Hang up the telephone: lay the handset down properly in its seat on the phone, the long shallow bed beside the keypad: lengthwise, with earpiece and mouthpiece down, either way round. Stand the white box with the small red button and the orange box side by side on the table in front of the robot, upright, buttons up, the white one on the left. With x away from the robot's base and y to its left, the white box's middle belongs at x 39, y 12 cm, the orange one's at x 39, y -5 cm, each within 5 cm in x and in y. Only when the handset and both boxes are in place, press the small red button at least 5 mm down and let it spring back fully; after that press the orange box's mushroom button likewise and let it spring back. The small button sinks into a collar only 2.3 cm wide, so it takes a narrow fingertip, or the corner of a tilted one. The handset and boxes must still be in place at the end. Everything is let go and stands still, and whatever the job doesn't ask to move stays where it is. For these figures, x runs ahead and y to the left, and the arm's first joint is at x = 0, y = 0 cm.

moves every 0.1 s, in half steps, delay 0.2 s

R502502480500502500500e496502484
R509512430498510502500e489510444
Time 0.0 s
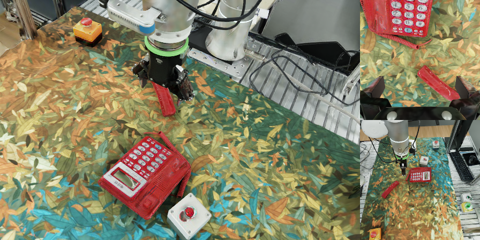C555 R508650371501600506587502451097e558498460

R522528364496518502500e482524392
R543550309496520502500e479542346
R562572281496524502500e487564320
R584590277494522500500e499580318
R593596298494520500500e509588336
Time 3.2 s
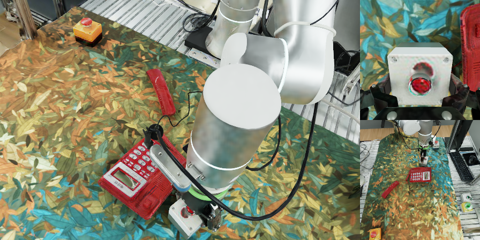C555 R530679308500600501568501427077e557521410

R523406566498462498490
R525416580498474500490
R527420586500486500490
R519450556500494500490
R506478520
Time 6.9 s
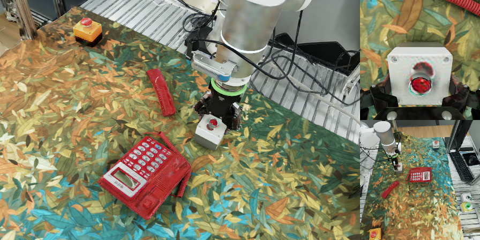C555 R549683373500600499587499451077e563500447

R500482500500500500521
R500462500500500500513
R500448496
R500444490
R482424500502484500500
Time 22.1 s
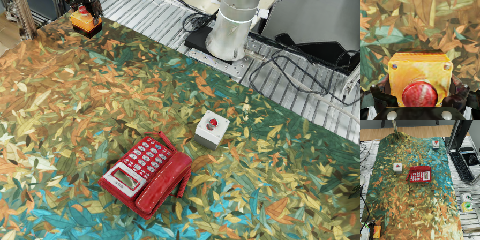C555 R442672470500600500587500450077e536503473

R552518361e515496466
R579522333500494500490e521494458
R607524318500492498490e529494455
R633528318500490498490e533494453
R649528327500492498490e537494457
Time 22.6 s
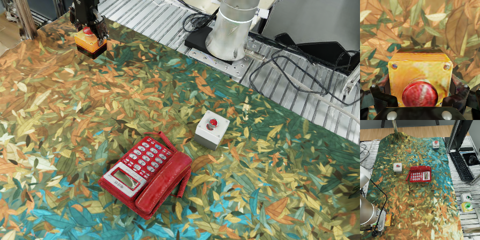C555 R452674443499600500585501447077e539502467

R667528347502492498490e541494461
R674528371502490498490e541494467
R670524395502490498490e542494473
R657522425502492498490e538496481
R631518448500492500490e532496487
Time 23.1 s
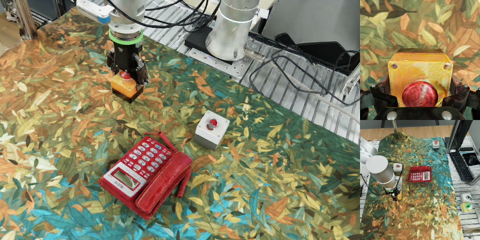C555 R487680404500600500585500447077e548500457

R601514468500492500490e524496492
R566510487502494500490e516498496
R530504495e508500498
R508500498
hold
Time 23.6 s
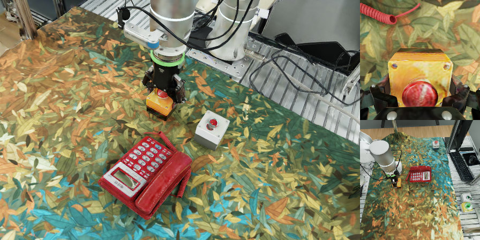C555 R511683394500600500587500450077e554500454

hold
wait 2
R500510500
R500520500
R502522504
R504520508
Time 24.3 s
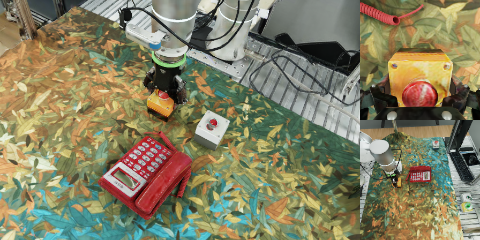C555 R511684393499600500587500451077e554500454

R502510504
R502506504
R500502502500500500521
R500502502500500500521
R500482502500500500521
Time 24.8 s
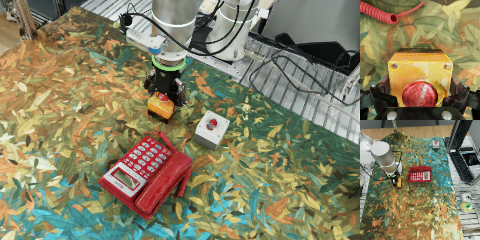C555 R512687394500600500587500451077e553501451

R500464502500500500513
R498428494
R496402490
R492400480494500502460
R492414476494500502460
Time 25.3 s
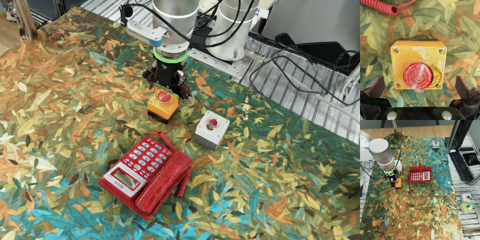C555 R513679397501600503587501451097e556499460

R500408482510500492460
R506392480526500484460
R491414454512500492460
R481454446496500500460
R496492486498500500462
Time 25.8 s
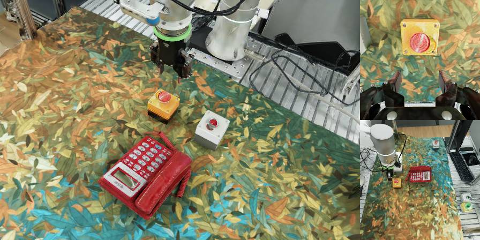C555 R514658397508599514587500450047e561497473

R500500500500500500479
R500500500500500500485
hold
hold
R508504494504500498500e496500484
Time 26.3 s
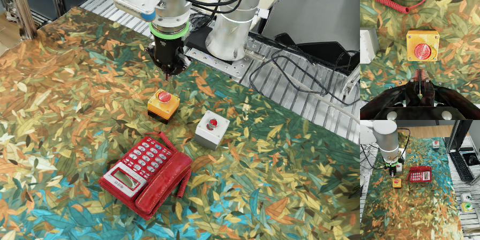C555 R513655393507599512587500450000e560497471

R528512476512500494500e483504444
R557524449520500486500e470512395
R585534427528500482500e465526351
R605542414534500479500e469544323
R618550412536496479500e479562316
R615550422532494483500e489570330
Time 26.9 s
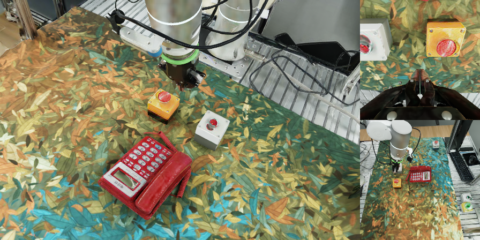C555 R527660387519594529586499448000e556500452

R597546438526494488500e500568364
R565532459516496492500e502550412
R526516476506498496500e501526458
R504504488
R498500494
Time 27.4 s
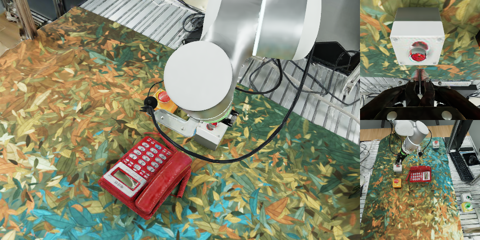C555 R549669375528582550587500450000e554513421

hold
hold
hold
R500508500
R500516500
R502518502
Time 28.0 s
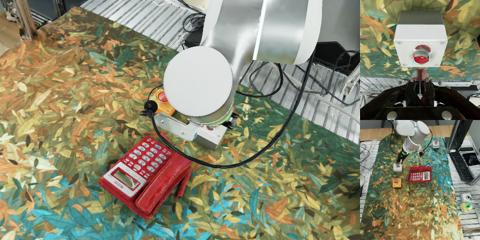C555 R549669374529582550587500450000e554514420

R502518504
R500518502
R500516502
R500514502
R500512502
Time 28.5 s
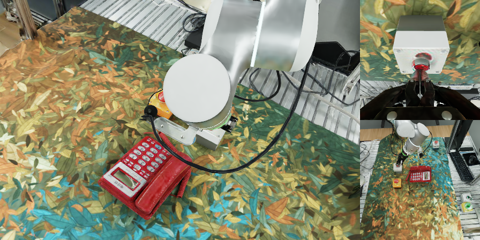C555 R549673374529582550587500450000e554515418

R500512502
R500510502
R500510502
R500510502
R500512502
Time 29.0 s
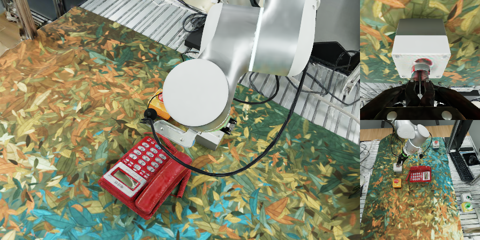C555 R549675374529582550587500450000e554516417

R500500500
hold
R500500500
hold
R500482500
R500464500
R488452502
R476450506
R478468504
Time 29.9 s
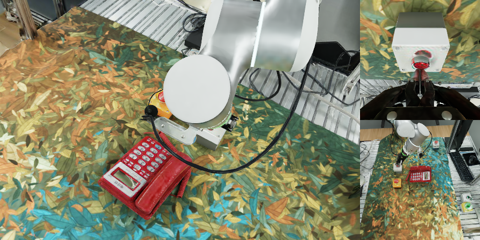C555 R550671375529581550587500451000e554515418

R488488498
hold
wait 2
R452502521e482498508
R355512573e448498525
R286518626e423496541
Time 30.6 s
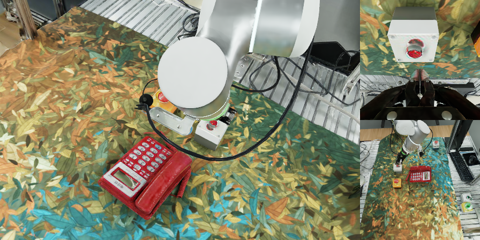C555 R546666376528582550587500451000e552512422

R316516631502508502500e431496541
R417508577502508500500e466498525
R488502522
R506500498
hold
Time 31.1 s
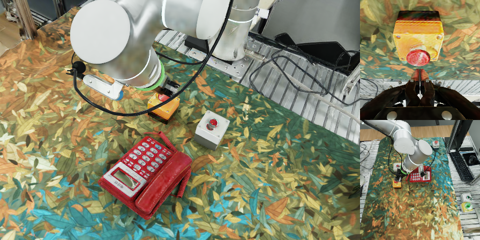C555 R512669396528582550587500450000e541512428

hold
R502508498
R502516500
R502520502
R504520504
R502516502
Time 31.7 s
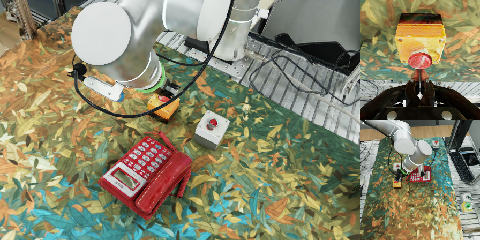C555 R513670395528582549587500451000e541512428

R502514502
R502512502
R502512502
R502512502
R502512502
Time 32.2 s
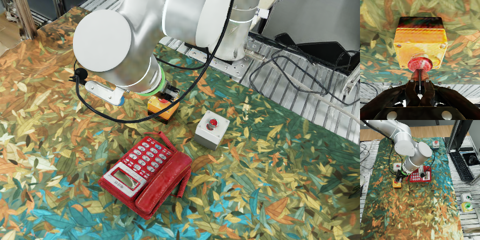C555 R513673395528582549587500451000e541513426

R502512502
R502510502
R502512502
R500500500
hold
R500500500
hold
R500480500
R500460500
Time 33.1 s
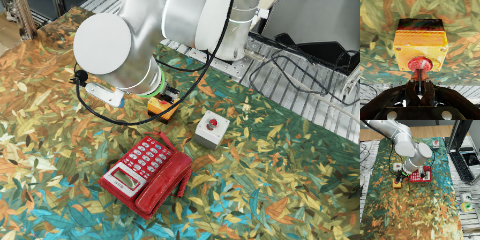C555 R513675395528582549587500451000e540514426

R498434496498500500540
R496416494498500502540
R494408490496500502540
R494406488496500502540
R494422490498502502540
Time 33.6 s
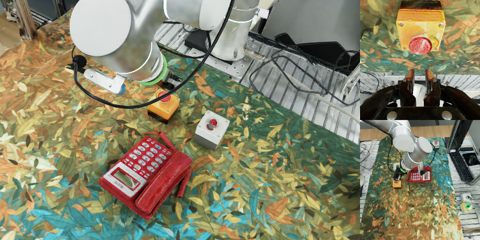C555 R513662397529581551587499451024e543510431

R494438490498502502540
R496466494498500502540
R496486496498500502526
R498496500500500500512
hold
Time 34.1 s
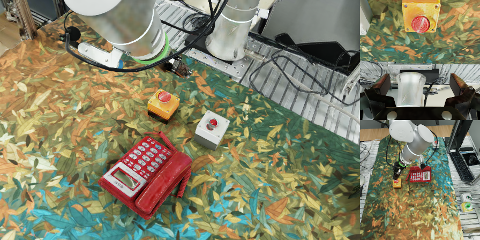C555 R513647395528582550587499451091e546506438

hold
hold
hold
hold
hold
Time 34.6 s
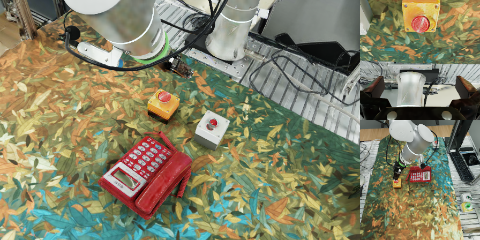C555 R513647395528582550587500451097e546506438

hold
hold
hold
hold
hold
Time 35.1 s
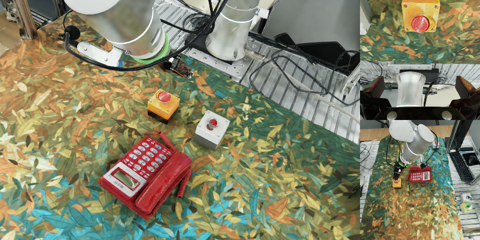C555 R513647396528582550587500451097e546506438

hold
hold
hold
hold
hold
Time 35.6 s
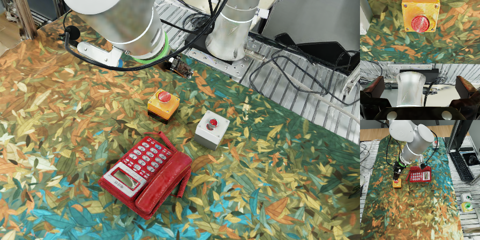C555 R513647396528582550587500451097e546506438

done
